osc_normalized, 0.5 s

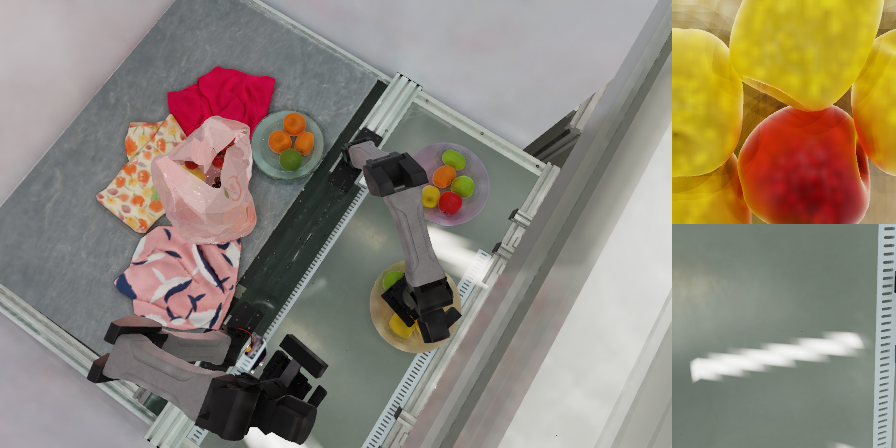R 209 -295 226, 32 8 -94, 95 -6 32, 74. L 280 57 62, 1 0 -100, -26 -96 -1, 60. Camera 170 -58 1053, -10 16 -98, 84 55 0

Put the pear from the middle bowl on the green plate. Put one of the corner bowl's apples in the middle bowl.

[-0.040, -0.197, -0.093, -0.102, 0.073, -0.110, -1.00, -0.001, 0.001, 0.002, 0.000, 0.000, 0.000, -0.43]
